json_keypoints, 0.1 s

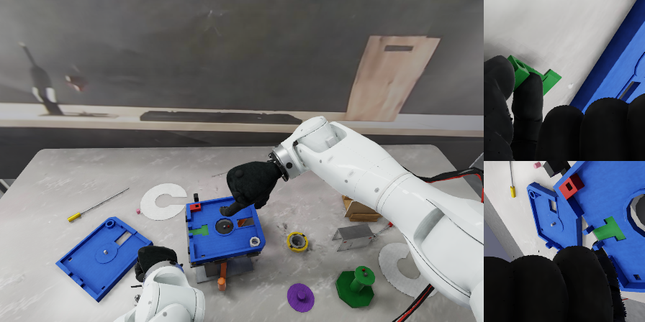R 493 -2 181, 9 17 -98, 33 -94 -13, 67, tips -23 -108 192, -6 -194 204, 2 -129 114, 45 -151 89, 21 -128 75. L 361 184 30, -1 1 -100, 80 60 0, 7, tips -13 153 198, -16 158 187, -16 130 115, -2 131 104, 11 127 97. Camera 86 -10 711, 72 0 -70, 1 -100 1
{"right": {"points": [481.4, -22.2, 298.5, 478.3, 38.4, 186.2, 506.7, -43.0, 175.2], "thumb": [-22.8, -108.0, 192.0], "index": [-6.1, -193.9, 203.6], "middle": [2.0, -129.4, 113.8], "ring": [44.7, -150.8, 88.9], "little": [21.0, -127.6, 74.8]}, "left": {"points": [362.3, 183.1, 149.9, 372.2, 191.9, 29.9, 350.7, 175.6, 30.0], "thumb": [-13.5, 153.1, 198.5], "index": [-15.9, 158.2, 186.7], "middle": [-16.1, 130.4, 115.4], "ring": [-2.1, 131.3, 104.1], "little": [11.4, 127.2, 97.5]}}

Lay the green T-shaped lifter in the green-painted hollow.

{"right": {"points": [455.9, -1.9, 322.3, 462.1, 44.7, 203.3, 510.3, -29.3, 209.8]}, "left": {"points": [371.0, 176.2, 200.1, 380.4, 180.9, 80.1, 362.1, 173.0, 80.0], "index": [-16.0, 158.3, 186.7]}}
